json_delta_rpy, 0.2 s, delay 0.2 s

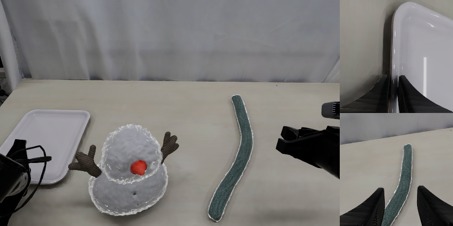R 327 -264 171, 90 14 -42, 8 -98 -16, 33. L 291 329 25, 46 40 -80, 87 0 50, 9. Camera 5 -2 498, 75 -2 -66, 1 -100 3

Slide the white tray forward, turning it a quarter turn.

{"right": {"position": {"x": 0.3, "y": 0.5, "z": -0.2}, "grip": 0.34}, "left": {"position": {"x": -0.1, "y": -0.1, "z": -0.5}, "rotation": {"roll": 0.2, "pitch": 0.0, "yaw": 0.0}, "grip": 0.00}}
